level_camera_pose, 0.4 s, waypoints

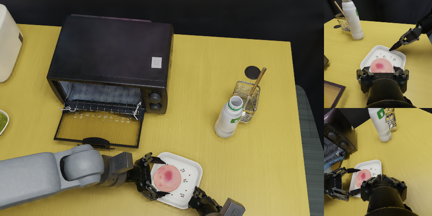R 104 974 227, -10 75 65, 86 39 -32, 4. L 16 984 260, 70 70 10, 13 0 -99, 91. Camera 995, 0 89 45, 100 0 0
R526743307490575565586539468004 L504746315570570510513500401091

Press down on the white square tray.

R526743307490575565586539468000 L503747315570571510514500401070
